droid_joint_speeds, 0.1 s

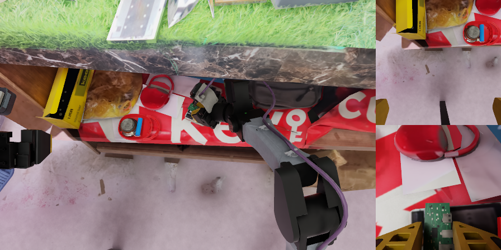R joints 18 130 89 -8 -33 -33, 495 -22 43, 34 69 -64, 90 -45 0, 23. L joints 12 78 99 -84 7 10, 276 320 306, 45 -2 -89, 0 -100 3, 93. Camera 155 -20 760, 37 3 -93, 8 -100 0

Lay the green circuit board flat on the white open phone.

[0.00, 0.05, -0.01, 0.06, 0.02, 0.02, 0.87, 0.00, 0.00, 0.00, 0.00, 0.00, 0.00, 0.00]
